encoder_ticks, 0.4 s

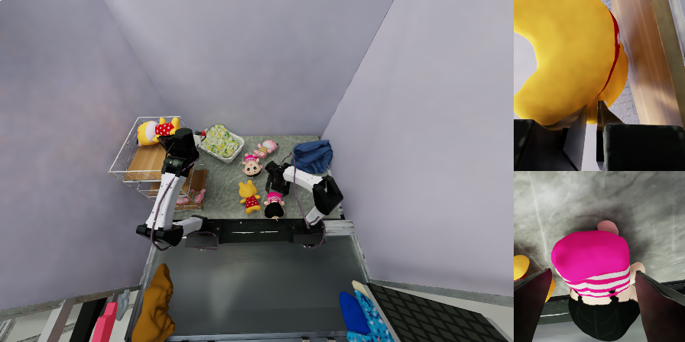R joints 38 92 62 -56 6 54, 202 -131 77, 10 -4 -99, -27 -96 2, 86. L joints -14 68 86 -37 -57 89, 292 403 474, 69 70 -16, -28 5 -96, 12. Camera -174 10 971, 52 -2 -86, -2 -100 1
2480,3099,2750,1411,2113,2661,86,1892,2818,3030,1628,1394,3056,12

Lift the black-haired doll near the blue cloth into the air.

2481,3118,2759,1395,2112,2661,86,1892,2818,3030,1627,1394,3056,0
